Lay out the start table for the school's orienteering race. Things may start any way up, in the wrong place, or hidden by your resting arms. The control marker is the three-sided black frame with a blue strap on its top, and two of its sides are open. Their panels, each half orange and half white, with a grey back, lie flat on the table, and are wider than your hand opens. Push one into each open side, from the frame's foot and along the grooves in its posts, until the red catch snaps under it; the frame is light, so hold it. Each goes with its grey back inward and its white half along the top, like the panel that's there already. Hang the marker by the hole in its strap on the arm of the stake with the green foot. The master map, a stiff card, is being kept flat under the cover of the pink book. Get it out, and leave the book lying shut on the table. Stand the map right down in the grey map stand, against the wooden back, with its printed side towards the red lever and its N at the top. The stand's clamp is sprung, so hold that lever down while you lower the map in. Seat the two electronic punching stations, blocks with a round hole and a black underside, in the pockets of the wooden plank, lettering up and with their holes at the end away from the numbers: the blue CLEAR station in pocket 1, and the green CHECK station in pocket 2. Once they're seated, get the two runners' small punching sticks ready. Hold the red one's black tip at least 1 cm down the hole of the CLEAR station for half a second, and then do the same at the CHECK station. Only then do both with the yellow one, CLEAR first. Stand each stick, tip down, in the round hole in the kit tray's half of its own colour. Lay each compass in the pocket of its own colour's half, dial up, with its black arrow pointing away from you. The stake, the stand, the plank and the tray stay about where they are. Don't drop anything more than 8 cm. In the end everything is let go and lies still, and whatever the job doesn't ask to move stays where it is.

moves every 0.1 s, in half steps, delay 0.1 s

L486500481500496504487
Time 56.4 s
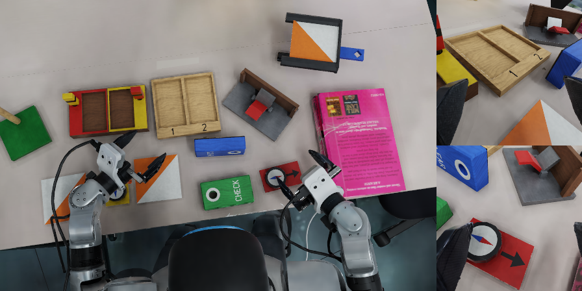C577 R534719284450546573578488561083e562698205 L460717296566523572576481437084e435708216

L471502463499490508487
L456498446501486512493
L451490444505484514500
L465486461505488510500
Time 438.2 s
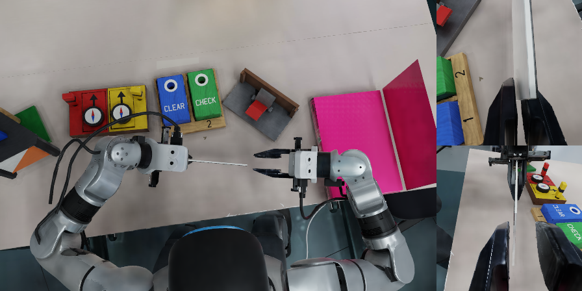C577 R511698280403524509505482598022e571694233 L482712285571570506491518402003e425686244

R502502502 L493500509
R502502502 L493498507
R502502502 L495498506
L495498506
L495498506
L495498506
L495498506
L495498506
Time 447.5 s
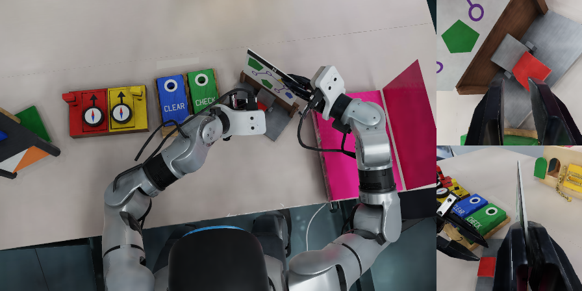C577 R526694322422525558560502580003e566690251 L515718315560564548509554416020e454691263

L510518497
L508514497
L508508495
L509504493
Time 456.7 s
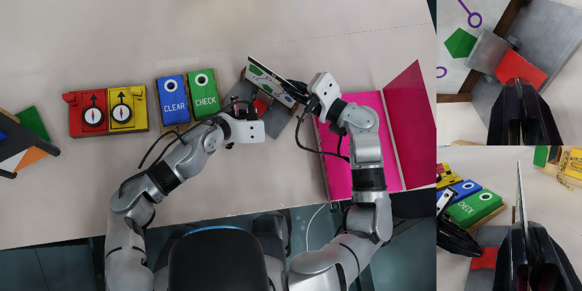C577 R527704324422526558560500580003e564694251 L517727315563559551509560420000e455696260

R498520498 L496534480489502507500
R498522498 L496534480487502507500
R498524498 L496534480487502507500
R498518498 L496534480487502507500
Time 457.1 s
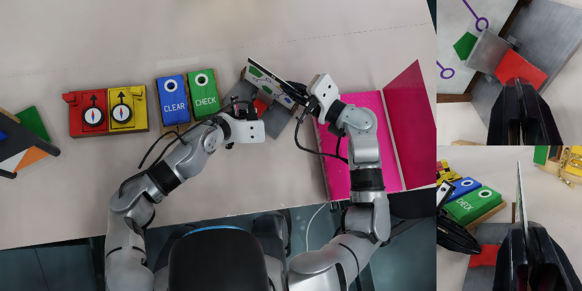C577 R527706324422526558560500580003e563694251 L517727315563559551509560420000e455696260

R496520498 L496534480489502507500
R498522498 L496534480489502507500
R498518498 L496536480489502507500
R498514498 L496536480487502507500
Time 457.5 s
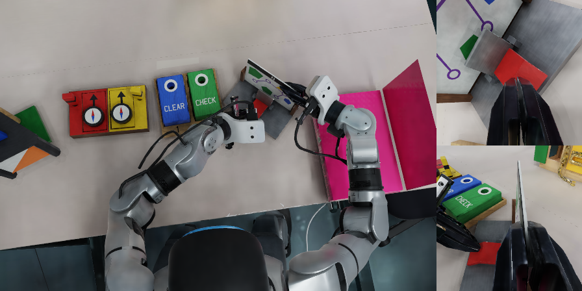C577 R527708324422526557560501580003e563695251 L517727315563558551509560420000e455696260

R496510498 L496536480487502507500
R496508498 L496534480487502509500
R498506498 L496534478487502509500
R498506498 L496532478487502509500
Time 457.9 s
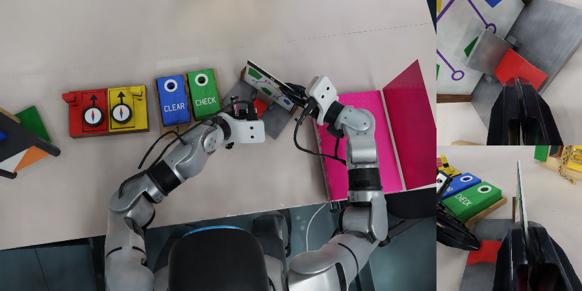C577 R527709324422526557560501580003e562695251 L517727315563558551509560420000e455696260

R498506498 L496532480487502507500
R498506498 L496534480489502507500
R498506498 L496532480489502507500
R498504498 L496532480489502507500
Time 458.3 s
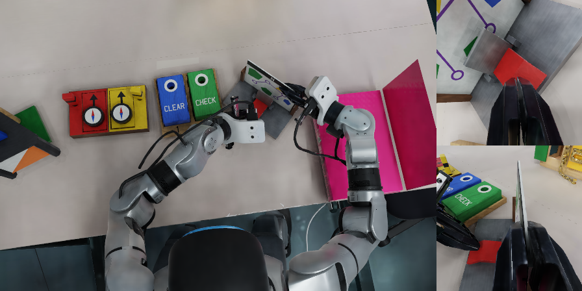C577 R527709324422526557559501580003e562695251 L517727315563559551509560420000e455696260

R498504498 L496532480489502507500
L498532480489502507500
L498532480489502507500
L496534480489502507500
L496534480489502507500
L496534480489502507500
L496534480489502507500
L498532480489502507500
R498502498498500500515 L498532480487502507500
R498502498498500500515 L496534480489502507500
R500502500498500500511 L496534480489502507500
L496534480489502507500
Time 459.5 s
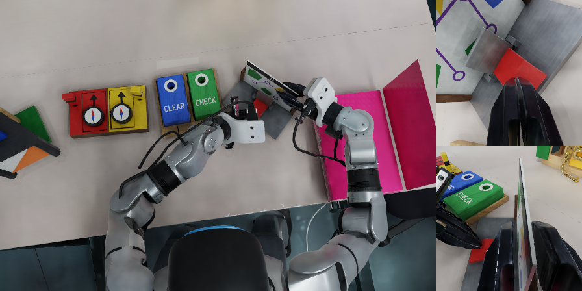C577 R527710323422527557559501581017e562695251 L517727315563559551509560420000e455696260

L496532482489502507500
R502496502 L496532482489502507500
R502496502 L496534480487502507500
R502496502 L496532480489502507500
R502496502 L496532480489502507500
R502494502502500500500 L494524477485502509500
R504494502504500500500 L492512477481500512500
R504494502 L494500477479500512500
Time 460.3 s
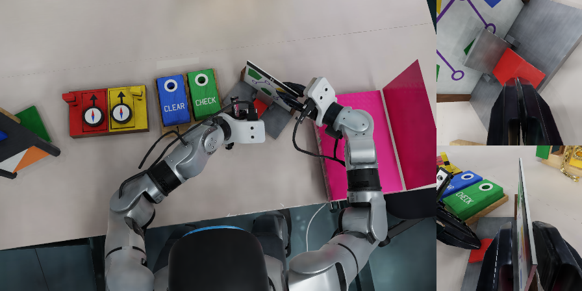C577 R527710323422527557559501580017e562695251 L516727314562562549507557418000e455695260

R504494502 L495488486483500509500
R502496502 L497484488486500505500
R502496502 L497482490490500505500
R515474493 L495474492494500503500
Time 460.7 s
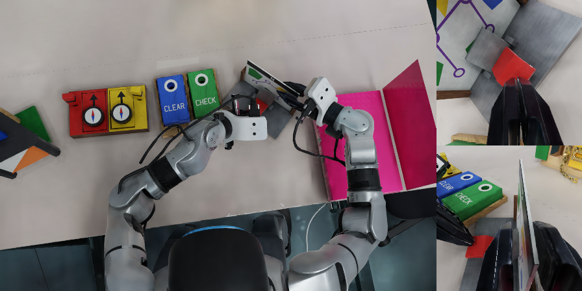C577 R527710323422526557559501580017e563695250 L515724313558568544506551414000e455693262

R525452484 L497462492
R539430465500504502500 L491452487
R542424453499506506500 L487446483
R541428445497508508500 L476446478498500496500
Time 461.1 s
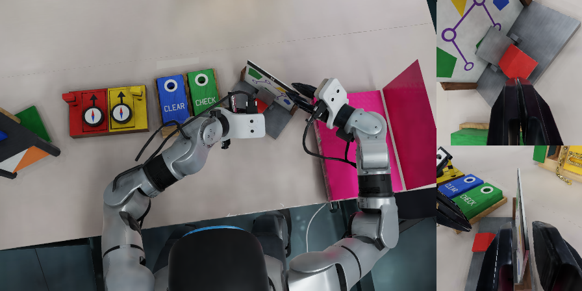C577 R534701317424528558561502579017e568691244 L512716312557569544507550414000e451690263

R539428447499510508500 L466450473499498494500
R536436451497510508500 L464456471499496492500
R541438449497510506500 L456468474499490490500
R544438450499512506500 L452472476499484486500
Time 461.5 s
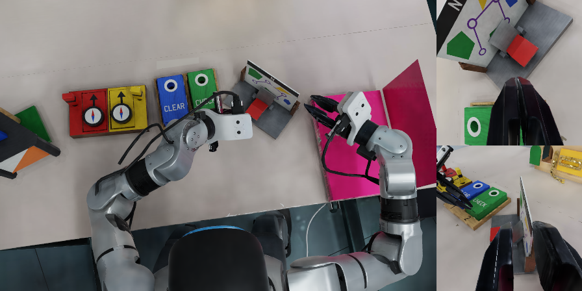C577 R540693309426528561565507576017e573687236 L505710309558567547512549414000e445690261

R544442450499514506500 L448476479499482484500
R544440450499514506500 L452474480500482482500
R549444446498514504500 L449476482500482482500
R549448446498514502500 L449476484499482484500
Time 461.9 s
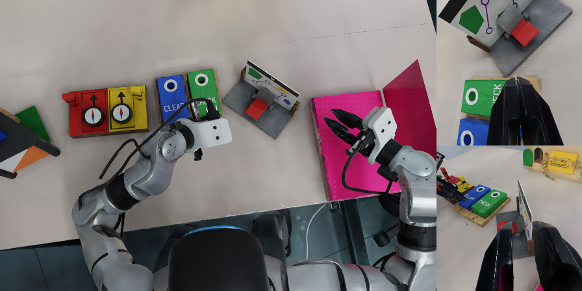C577 R548686299431528567571511569017e576684226 L495707306558562553528546416000e438693255

R551450446500514502500 L449478484501482484500
R553452446500516502500 L449478482502480482500
R555458447498516504500 L449480482499482484500
R557460447498516502500 L451478484501482484500
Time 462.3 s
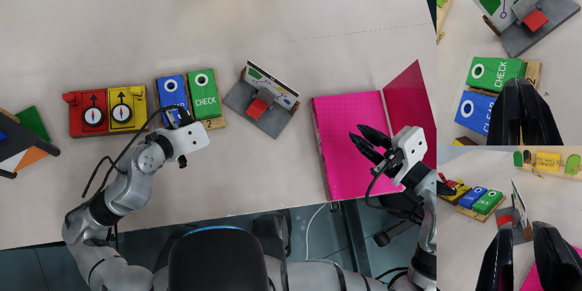C577 R556679290437529572577513563017e576681218 L485704303557556560543542420000e433696248

R559466445496518502500 L453482486499484486500
R563470447496520502500 L457484486499484486500
R569476448496520500500 L459484486501486488500
R573480448496522500500 L461488485499488490500
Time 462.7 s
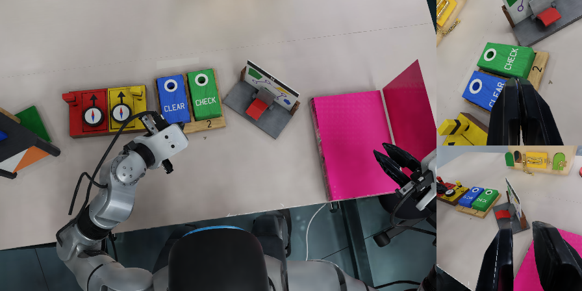C577 R565675281442530576581516556017e575678211 L477701301554551567555538426000e431698242

R573484448496522498500 L465490487499488490500
R575490450496522496500 L471490487499490492500
R578498453497522494500 L473494488499492492500
R576504456497522494500 L479496488497494492500
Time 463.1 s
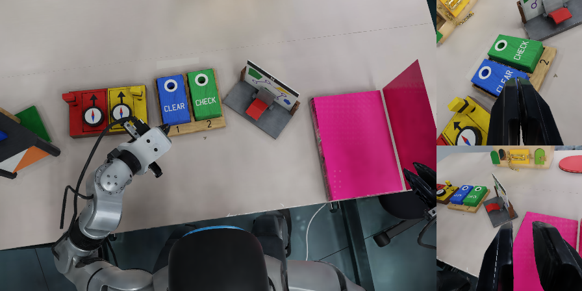C577 R577673272452532581587516546017e574676206 L471699300552548571563535430000e430699238

R578514461497522492500 L487500491498496496500
R579522463497520490500e494480479 L499502492
R579526465495520490500e495478484 L503508492
R577538470495518490500 L505508494
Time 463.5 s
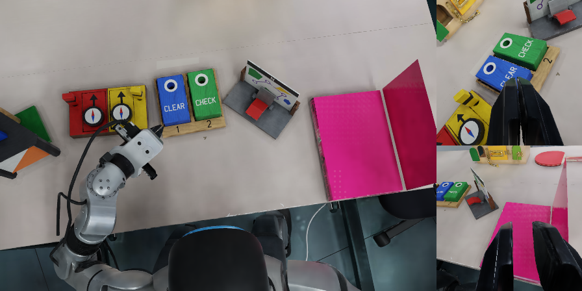C577 R590676266463535586593512535017e573675203 L469698299551547572565534432000e429700236

R572544478497516490500 L505508494
R570550480493516489500 L505508494
R567556488491514487500 L505508494
R565560496491514487500 L505508494
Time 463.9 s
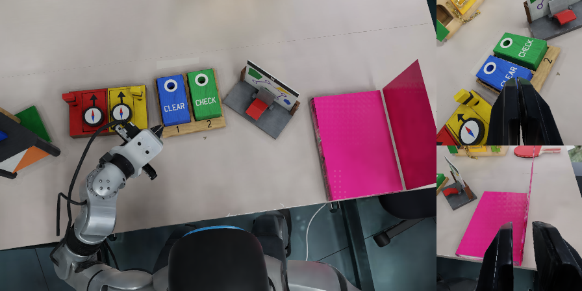C577 R601684264473536589596507527017e573675205 L469698299551547573565534432000e429700236

R556558499493512487500e510496523 L505508494
R541548512493508491500e510492523 L505508494
R526532526495506494500 L505508494e492492497
R517522532496504496500 L505508494e492492495
